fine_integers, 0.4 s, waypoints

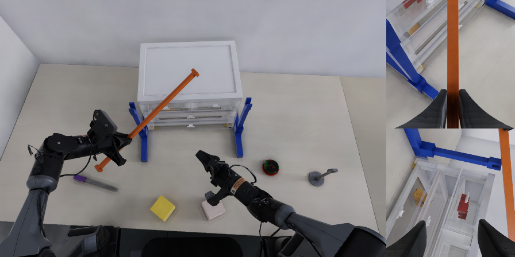R 247 -25 193, 65 72 -27, 4 32 95, 48. L 285 214 226, 45 -53 -72, -74 -67 3, 10. Camera 10 -6 937, 41 2 -91, 5 -100 0
24695,-2484,19290,5773,20673,14608,4778,28473,21443,22578,24270,-10581,9501,979

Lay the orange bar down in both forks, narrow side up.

23944,-2760,19769,4890,21005,14323,4800,26142,13473,18676,22539,-12250,8226,0
